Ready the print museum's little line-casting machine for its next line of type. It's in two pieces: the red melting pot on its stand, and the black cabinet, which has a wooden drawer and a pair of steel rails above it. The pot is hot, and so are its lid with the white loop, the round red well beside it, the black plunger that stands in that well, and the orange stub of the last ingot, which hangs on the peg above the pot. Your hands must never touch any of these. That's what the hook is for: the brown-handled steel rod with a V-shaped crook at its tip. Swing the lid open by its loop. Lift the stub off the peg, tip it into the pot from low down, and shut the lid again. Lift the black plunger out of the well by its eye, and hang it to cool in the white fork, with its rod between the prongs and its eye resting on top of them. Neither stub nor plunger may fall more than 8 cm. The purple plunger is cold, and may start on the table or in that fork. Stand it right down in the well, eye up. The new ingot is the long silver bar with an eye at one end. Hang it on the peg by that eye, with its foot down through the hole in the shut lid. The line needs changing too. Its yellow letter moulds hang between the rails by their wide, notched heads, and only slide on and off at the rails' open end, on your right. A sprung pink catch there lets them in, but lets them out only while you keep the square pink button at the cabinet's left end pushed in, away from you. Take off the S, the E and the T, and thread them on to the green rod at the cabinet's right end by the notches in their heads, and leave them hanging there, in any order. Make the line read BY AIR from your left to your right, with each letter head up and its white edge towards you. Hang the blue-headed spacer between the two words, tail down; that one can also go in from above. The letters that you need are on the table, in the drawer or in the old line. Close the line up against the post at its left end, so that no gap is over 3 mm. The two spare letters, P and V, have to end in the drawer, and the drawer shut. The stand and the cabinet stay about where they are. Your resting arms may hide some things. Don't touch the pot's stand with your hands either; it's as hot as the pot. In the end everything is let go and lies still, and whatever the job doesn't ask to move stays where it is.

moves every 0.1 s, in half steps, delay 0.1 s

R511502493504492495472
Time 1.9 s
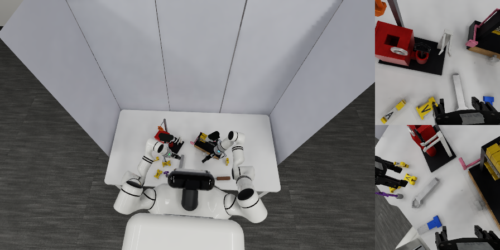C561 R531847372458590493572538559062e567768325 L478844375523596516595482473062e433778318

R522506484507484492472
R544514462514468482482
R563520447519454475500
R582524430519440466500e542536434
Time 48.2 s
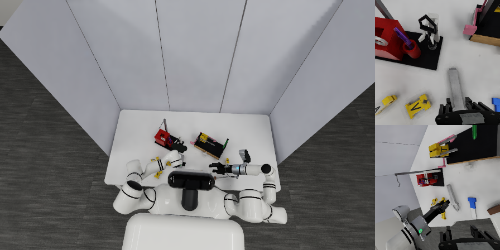C561 R536819348421557521547580463046e596773278 L486856368503596527597503477035e434773328

L506504494501490496500e499496504
L505500497e496492511
hold
hold
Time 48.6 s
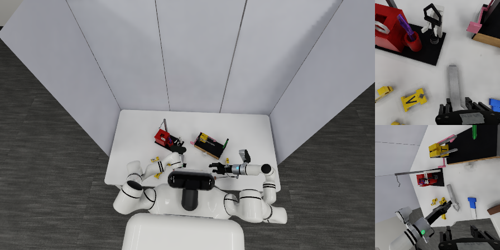C561 R536819348421557521547580463046e596773278 L487857367504596528599501484035e434773327

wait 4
L501516504
L503534509
L503544511500502500500
L505544510e510496507
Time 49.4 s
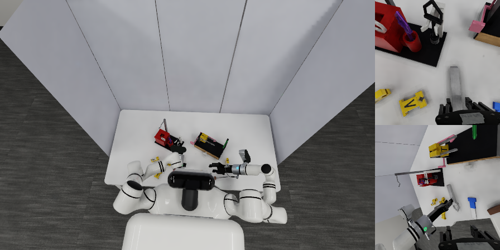C561 R536819348421557521547580463046e596773278 L487861368504596528599500484035e435774327

L503536509e509492511
L502526507
L501512504
L503504499
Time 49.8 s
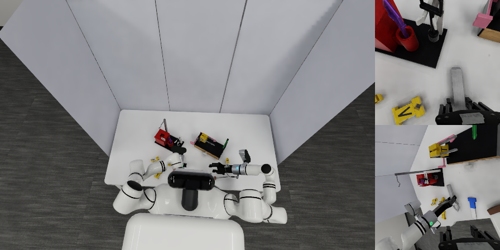C561 R536819348421557521547580463046e596773278 L487867370504596528599500483035e436773328

hold
hold
L501502498500500500474
L501502498500500500474
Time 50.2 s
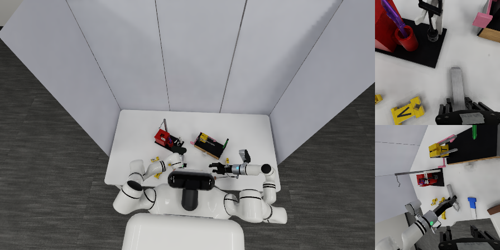C561 R536819348421557521547580463046e596773278 L488868370505596528599500483031e437773328

L501502498500500500483
L501502498500500500489
L501502498500500500489
L499502497500500500489
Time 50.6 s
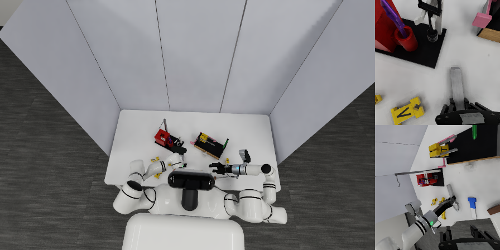C561 R536819348421557521547580463046e596773278 L488868370505596528599500483022e437773328

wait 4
L499486497
L499472497498500499490
L495454503487488487490
L492442506476476476490
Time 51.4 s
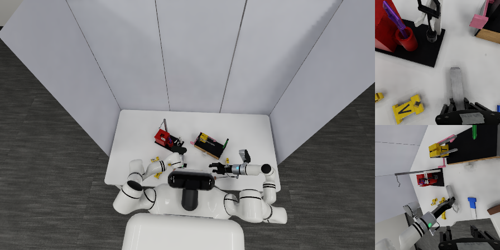C561 R536819348421557521547580463046e596773278 L488864369506596526599498484022e435772329

L482428509460458462490e433462525
L480422504444446452490e431460520
L474416515443436450490
L479420514441434449490
